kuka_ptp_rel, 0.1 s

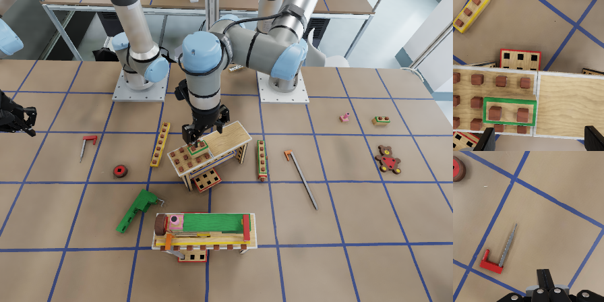R joints 49 -88 108 -111 -89 -70, 457 -587 207, 0 0 -100, 50 -87 0, 0. L joints -116 -107 -86 -77 91 119, 498 -6 242, 1 0 -100, -58 81 0, 88. Camera 869 24 809, -50 5 -87, 2 100 4

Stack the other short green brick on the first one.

L: PTP_REL {A1 0.43, A2 0.58, A3 -0.84, A4 0.23, A5 0.00, A6 -0.35}
L: GRIP(87.3)
